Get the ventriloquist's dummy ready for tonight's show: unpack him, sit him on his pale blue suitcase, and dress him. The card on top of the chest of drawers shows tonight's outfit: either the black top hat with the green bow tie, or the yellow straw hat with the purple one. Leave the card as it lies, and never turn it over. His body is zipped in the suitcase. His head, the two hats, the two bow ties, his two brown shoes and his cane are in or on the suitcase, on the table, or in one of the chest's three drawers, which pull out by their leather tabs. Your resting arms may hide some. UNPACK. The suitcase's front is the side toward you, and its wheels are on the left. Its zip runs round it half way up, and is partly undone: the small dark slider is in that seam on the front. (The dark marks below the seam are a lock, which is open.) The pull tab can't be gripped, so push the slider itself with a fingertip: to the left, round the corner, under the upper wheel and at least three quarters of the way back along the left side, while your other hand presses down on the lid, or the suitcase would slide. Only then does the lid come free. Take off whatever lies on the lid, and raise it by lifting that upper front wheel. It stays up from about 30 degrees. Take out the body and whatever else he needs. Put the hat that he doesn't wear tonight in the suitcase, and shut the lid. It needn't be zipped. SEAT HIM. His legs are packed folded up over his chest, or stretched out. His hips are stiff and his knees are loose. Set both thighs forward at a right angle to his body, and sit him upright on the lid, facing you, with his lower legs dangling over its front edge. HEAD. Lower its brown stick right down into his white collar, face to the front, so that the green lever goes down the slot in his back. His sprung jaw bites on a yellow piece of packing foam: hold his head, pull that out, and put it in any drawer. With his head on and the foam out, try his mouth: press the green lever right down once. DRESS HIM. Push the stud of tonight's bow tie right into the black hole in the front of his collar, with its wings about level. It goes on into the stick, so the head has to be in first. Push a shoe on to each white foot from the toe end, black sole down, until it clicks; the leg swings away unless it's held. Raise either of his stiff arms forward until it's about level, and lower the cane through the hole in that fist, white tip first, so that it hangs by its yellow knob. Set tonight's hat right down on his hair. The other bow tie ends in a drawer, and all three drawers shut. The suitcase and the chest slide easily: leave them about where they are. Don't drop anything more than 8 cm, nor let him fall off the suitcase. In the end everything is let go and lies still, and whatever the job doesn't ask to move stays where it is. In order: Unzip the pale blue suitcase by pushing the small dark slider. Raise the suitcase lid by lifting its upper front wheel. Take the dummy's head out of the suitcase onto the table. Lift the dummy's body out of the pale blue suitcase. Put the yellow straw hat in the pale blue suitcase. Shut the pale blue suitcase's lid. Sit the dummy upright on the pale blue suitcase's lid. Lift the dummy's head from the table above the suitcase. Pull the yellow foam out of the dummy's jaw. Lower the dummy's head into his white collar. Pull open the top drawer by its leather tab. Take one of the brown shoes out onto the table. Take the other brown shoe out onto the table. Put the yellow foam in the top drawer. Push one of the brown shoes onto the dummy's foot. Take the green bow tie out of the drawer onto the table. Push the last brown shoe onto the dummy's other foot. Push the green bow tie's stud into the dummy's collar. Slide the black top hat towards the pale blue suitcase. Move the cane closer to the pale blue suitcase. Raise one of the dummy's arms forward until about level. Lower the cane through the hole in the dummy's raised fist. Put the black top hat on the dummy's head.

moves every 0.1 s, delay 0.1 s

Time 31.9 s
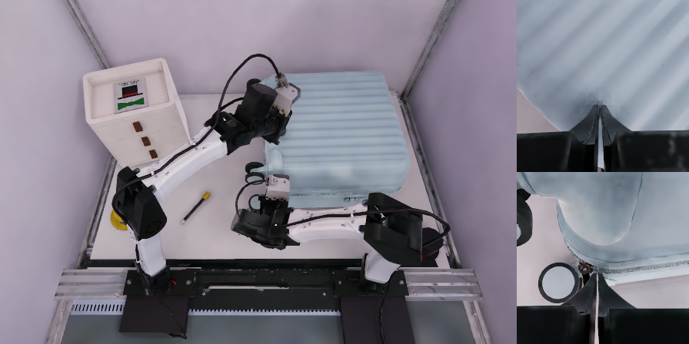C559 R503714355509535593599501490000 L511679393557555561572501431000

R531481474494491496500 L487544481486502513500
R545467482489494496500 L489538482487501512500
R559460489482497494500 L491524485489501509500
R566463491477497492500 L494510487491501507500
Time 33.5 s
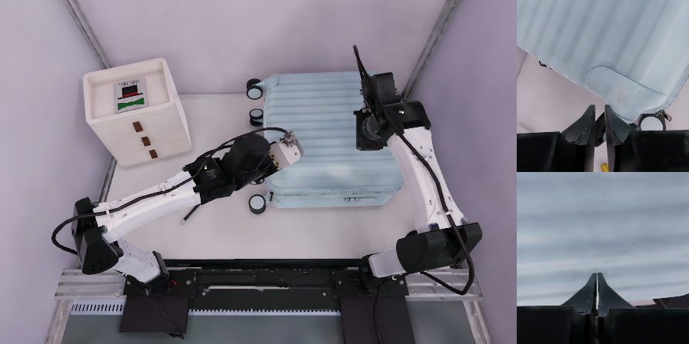C559 R564676376508585553600494495000 L500678367553548569545553428007

R483524503498486507500 L500468487545493510500
R483519498498490507500 L499471483544491509500
R484523494493492506500 L498481478542488510500
R485527490489494506500 L498492474539486511500
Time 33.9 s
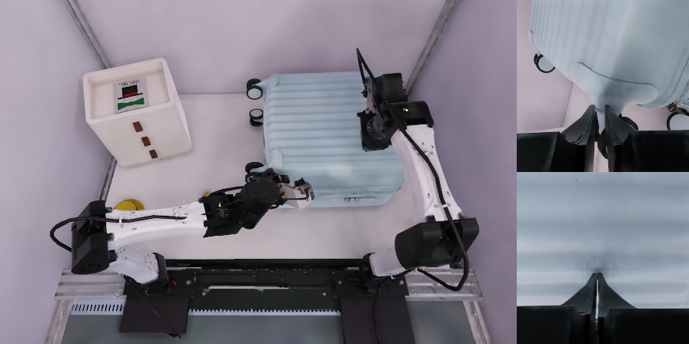C559 R566680377504585552600494503000 L502683358548527584525587457007

R485532486486494506500 L499511476533485512500
R486537482482495506500 L498523477528484513500
R486537482483495506500 L499528488522485508500
R486536483483495506500 L503531495517486504500
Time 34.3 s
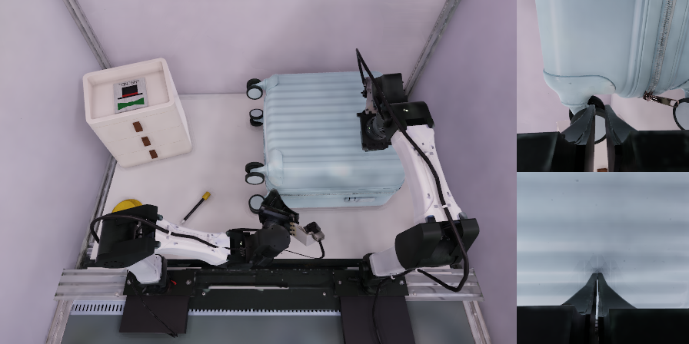C559 R566680377504585552600494504000 L504700350538513592500599486007

R486536483483495506500 L506533506511488499500
R486536483483495506500 L508536512508489496500
R486536483483495506500 L507515511505492492500
R486536483483495506500 L508492507504494487500
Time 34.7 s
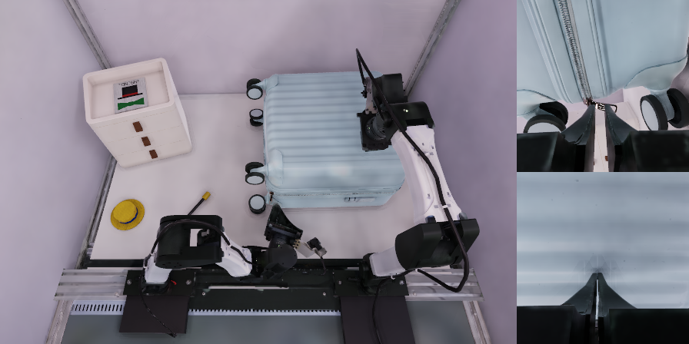C559 R566680377504585552600494504000 L505721350530510595484599494007

R486536483483495506500 L508471506503495483500
R486536483483495506500 L509467505503496482500
R486536483483495506500 L507471504502496485500
R486536483483495506500 L507473504502496486500
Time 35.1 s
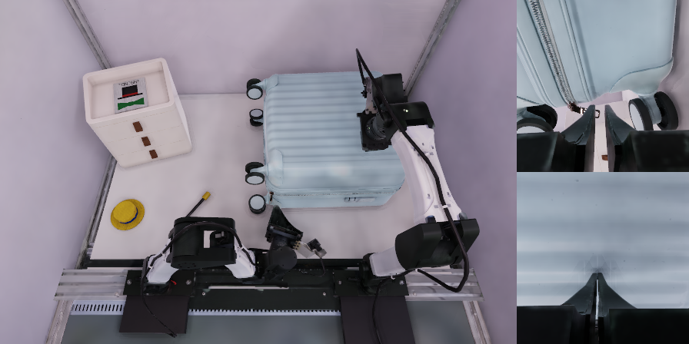C559 R566680377504585552600494504000 L505721351529508595488599495007

R486536483483495506500 L506476504502497488500
R486536483483495506500 L503481503501498491500
R486536483483495506500 L500488501500499495500
R486536483483495506500 L500495500
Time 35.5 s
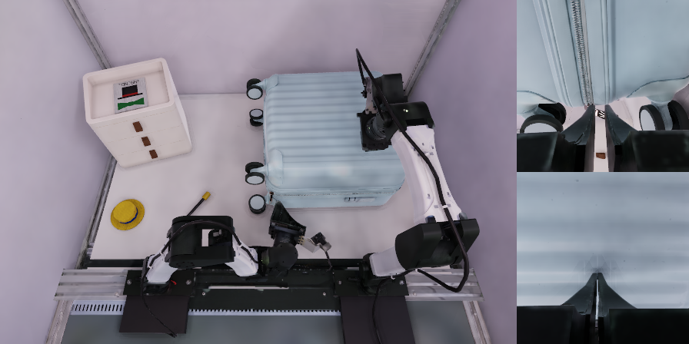C559 R566680377504585552600494504000 L507715352527504596499600497007

R486536483483495506500
R486536483483495506500 L501505500
R486536483483495506500 L501506500
R486536483483495506500 L501505500
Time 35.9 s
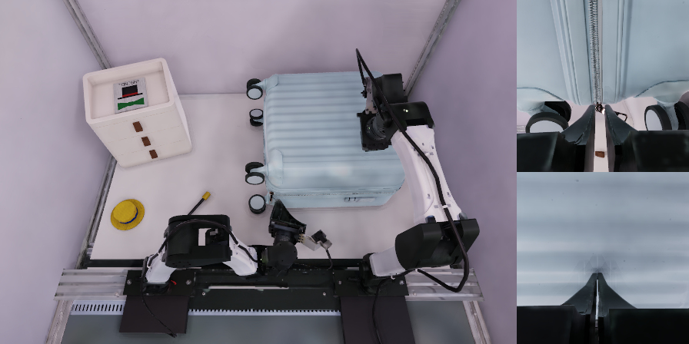C559 R566680377503585552600494504000 L507713352526503596501600497007

R486536483483495506500 L501505500
R486536483483495506500 L501504500
R486536483483495506500 L501503500
R486536483483495506500 L501502500
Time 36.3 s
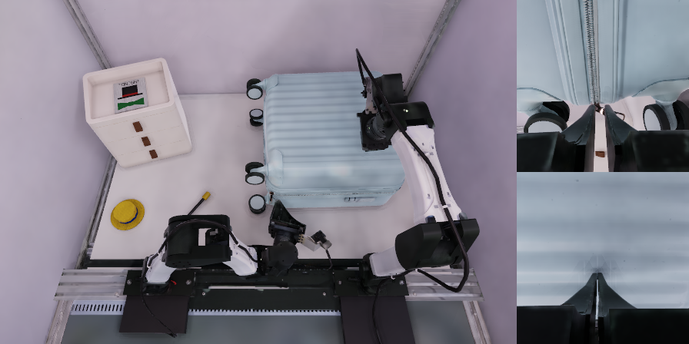C559 R566680377503585552600494504000 L507714352526504596500600496007

R486536483483495506500 L502502500
R486536483483495506500 L502502500
R486536483483495506500 L502502500
R486536483483495506500 L501502500
R486536483483495506500
R486536483483495506500
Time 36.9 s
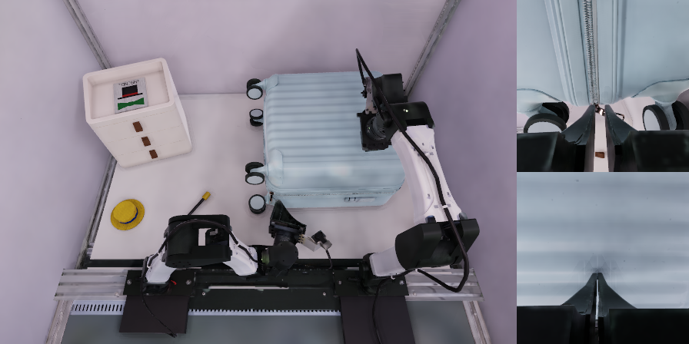C559 R566680377503585552600494504000 L507714352527504596500600496007

R486536483483495506500
R486536483483495506500 L500499503500497501500
R486536483483495506500 L501497507500494501500
R486536483483495506500 L501497507500494501500
R486536483483495506500 L497499505500495501500
R486536483483495506500 L494502504500496502500
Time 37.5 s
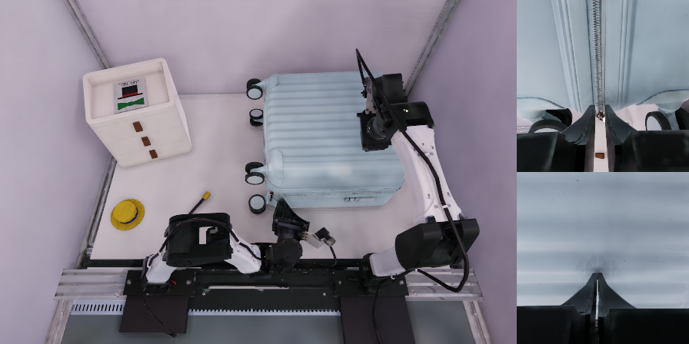C559 R566680377503585552600494504000 L509712354525504597501600496007

R486536483483495506500 L494503504501497502500
R486536483483495506500 L494503506501497502500
R486536483483495506500 L495502507501497502500
R486536483483495506500 L496499505
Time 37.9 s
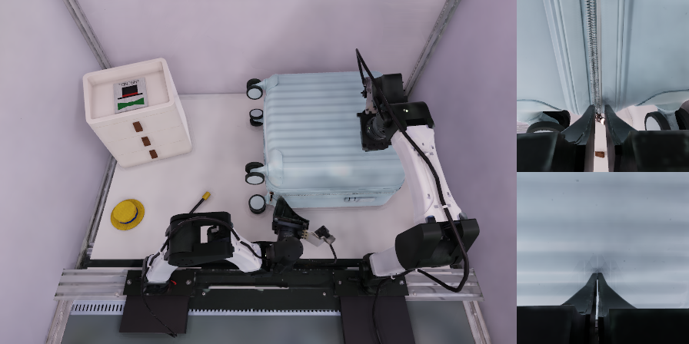C559 R566680377503585552600494504000 L508714355523504597500600496007

R486536483483495506500 L498497503
R486536483483495506500 L499497501
R486536483483495506500 L499497500
R486536483483495506500 L499498500
R486536483483495506500 L499497500
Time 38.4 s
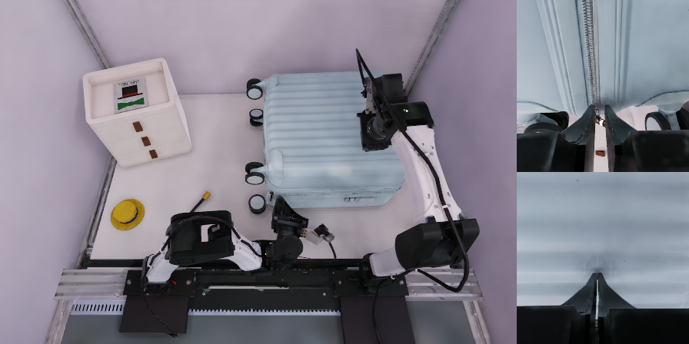C559 R566680377503585552600494504000 L508714356523504597499600496007

R486536483483495506500 L499498500
R486536483483495506500 L499498500
R486536483483495506500
R486536483483495506500
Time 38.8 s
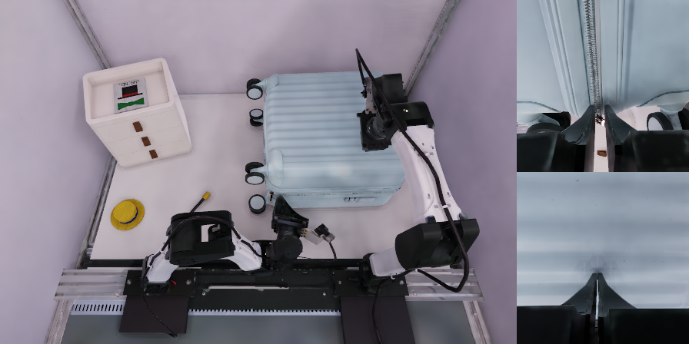C559 R566680377503585552600494504000 L508713356523504597499600496007

R486536483483495506500
R486536482483495506500
R486536483483495506500
R486536483483495506500
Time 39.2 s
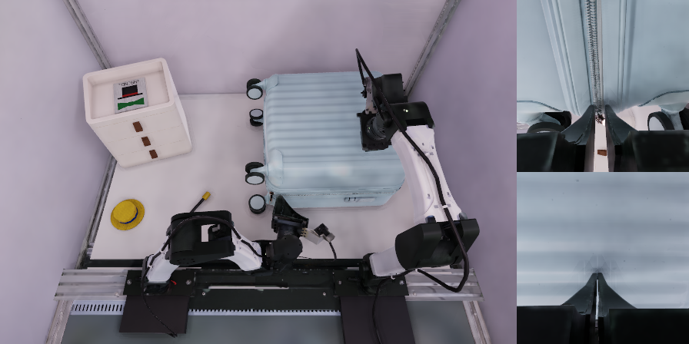C559 R566680377503585552600494504000 L508713356522503597499600497007

R486536483483495506500
R486536483483495506500
R486536483483495506500 L498501501
R486536483483495506500 L496501502
R486536483483495506500 L493501503500503500500
R486536483483495506500 L489501505500505500500
R486536483483495506500 L484502505500511501500
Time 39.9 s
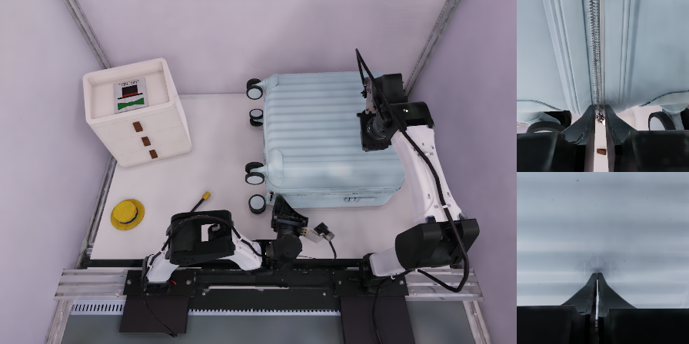C559 R566680377503585552600494504000 L507713357522503598500600497007

R486536483483495506500 L482502505500517502500
R486536483483495506500 L486496504500521500500
R486536483483495506500 L487491504501520498500
R486536483483495506500 L491488505501519496500
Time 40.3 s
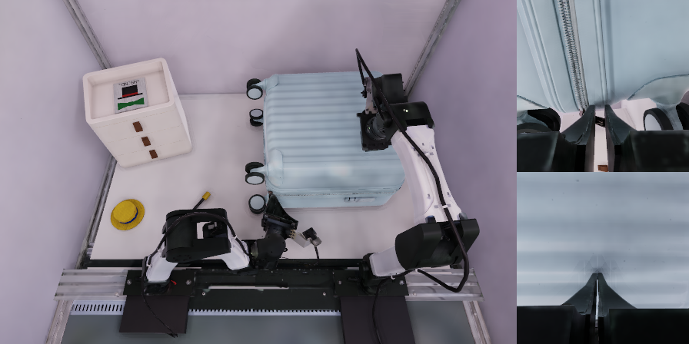C559 R566680377503585552600494504000 L502717358534506594495600496006

R486536483483495506500 L497487502501521495500
R486536483483495506500 L500487499501523495500
R486536483483495506500 L500486498501524496500
R486536483483495506500 L501486497501523496500
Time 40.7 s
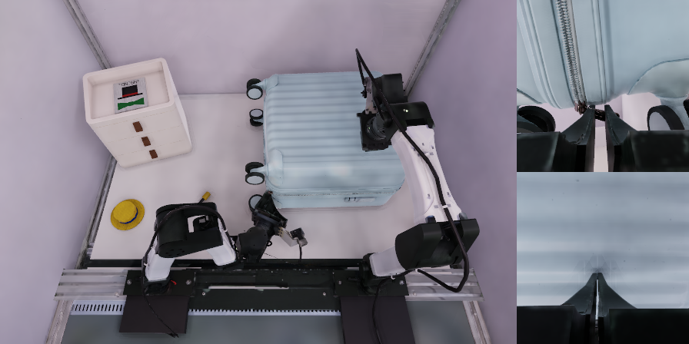C559 R566680377503585552600494504000 L498717361549507587494600495006

R486536483483495506500 L502486497501523496500
R486536483483495506500 L504487496501522496500
R486536483483495506500 L503487495501522496500
R486536483483495506500 L503487494501522497500
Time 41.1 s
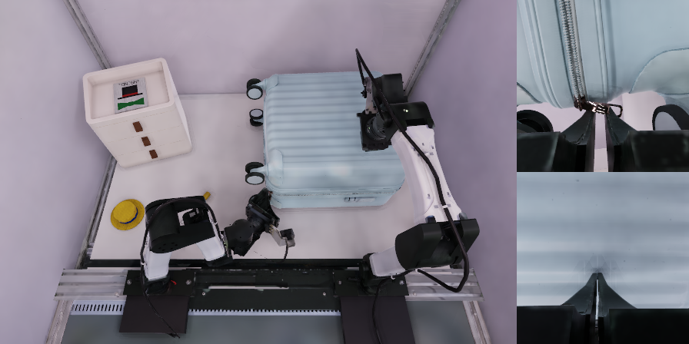C559 R566680377503585552600494504000 L497716363560508579494600495006

R486536483483495506500 L503488492501522498500
R486536483483495506500 L502490492501522498500
R486536483483495506500 L502492491501522498500
R486536483483495506500 L502494490501521499500
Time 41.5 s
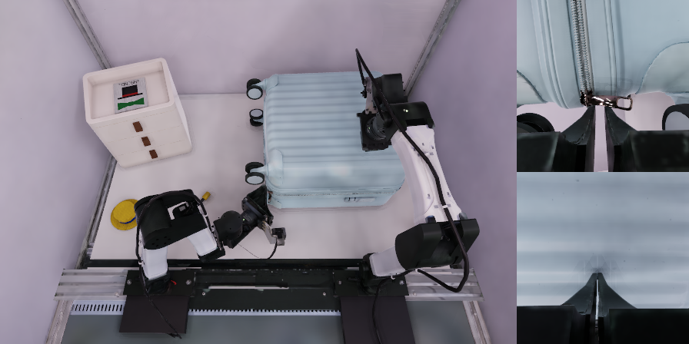C559 R566680377503585552600494504000 L496715365572508569494600495006

R486536483483495506500 L502492489501521498500
R486536483483495506500 L503490489502521498500
R486536483483495506500 L502490489502521498500
R486536483483495506500 L501492488502521498500
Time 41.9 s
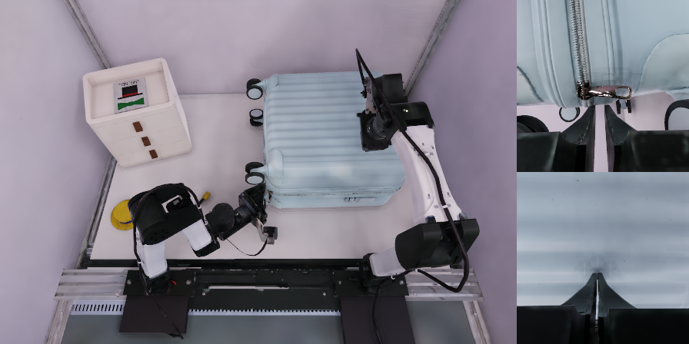C559 R566680377503585552600494504000 L496715367580508560493600495006

R486536483483495506500 L501493487502521499500
R486536483483495506500 L502493486502522498500
R486536483483495506500 L502493486502522498500
R486536483483495506500 L502493485502522498500
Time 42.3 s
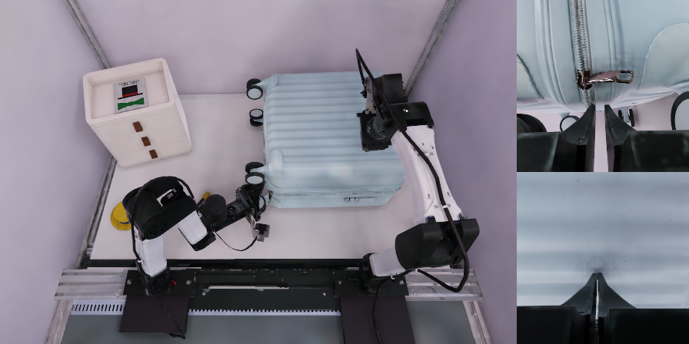C559 R566680377503585552600494504000 L495715369588507547493600497006

R486536483483495506500 L503494485502522498500
R486536483483495506500 L504495485502522498500
R486536483483495506500 L504495487502522498500
R486536483483495506500 L505496488502521498500
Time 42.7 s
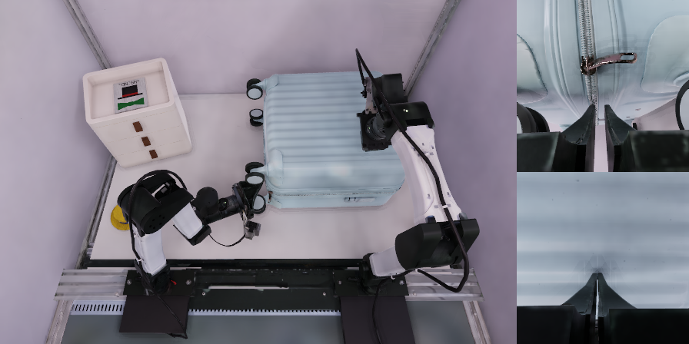C559 R566680377503585552600494504000 L494714369594506535494600497006

R486536483483495506500 L506496490502521498500
R486536483483495506500 L506496490502522499500
R486536483483495506500 L505497490502523499500
R486536483483495506500 L504499491501523500500
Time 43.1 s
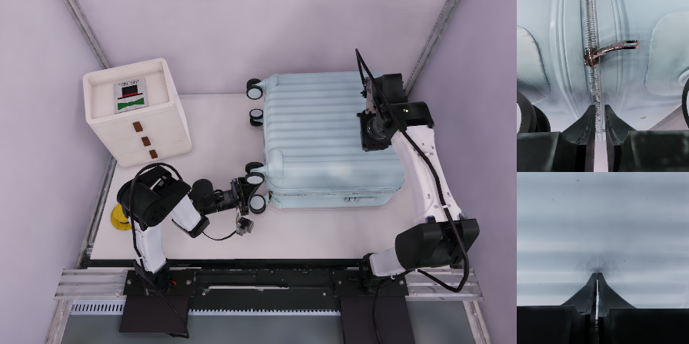C559 R566680377503585552600494504000 L494712371598503522497600501006

R486536483483495506500 L504505490499524502500
R486536483483495506500 L504508489497524503500
R486536483483495506500 L503509489497524503500
R486536483483495506500 L503510492496524503500
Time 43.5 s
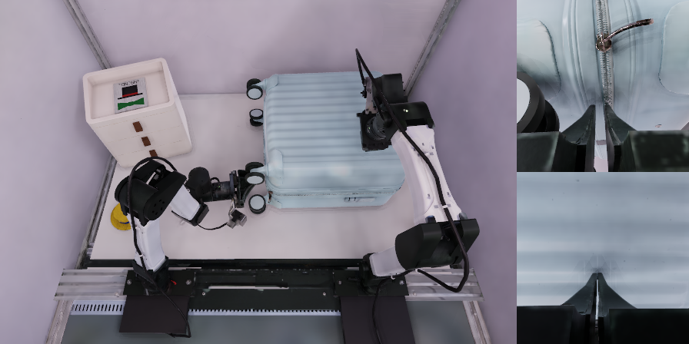C559 R566680377503585552600494504000 L494710373600502506498600505006

R486536483483495506500 L502512494496524503500
R486536483483495506500 L501511497495521503500
R486536483483495506500 L500511498494517503500
R486536483483495506500 L499511498494513503500
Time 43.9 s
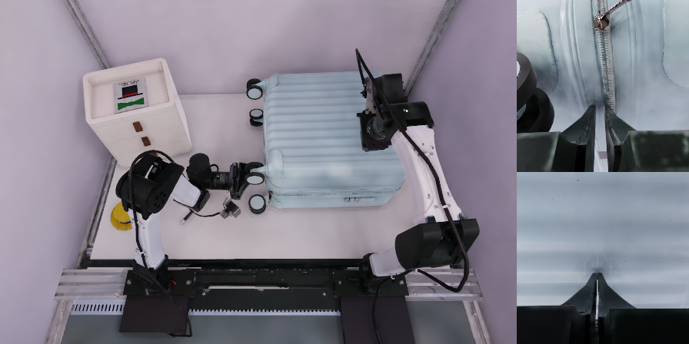C559 R566680377503585552600494504000 L495710377600502491498600507006

R486536483483495506500 L499511498493511503500
R486536483483495506500 L499511498493509502500
R486536483483495506500 L499511498493507502500
R486536483483495506500 L499511497493506501500
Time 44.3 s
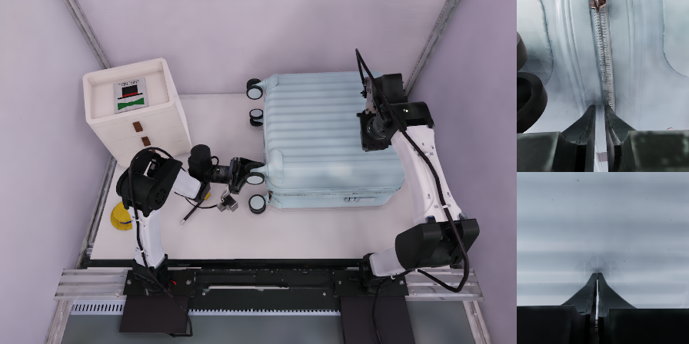C559 R566680377503585552600494504000 L495711380599503486498600507006

R486536483483495506500 L499509498494506501500
R486536483483495506500 L499507499494505501500
R486536483483495506500 L499504499495505501500
R486536483483495506500 L499505496494505501500
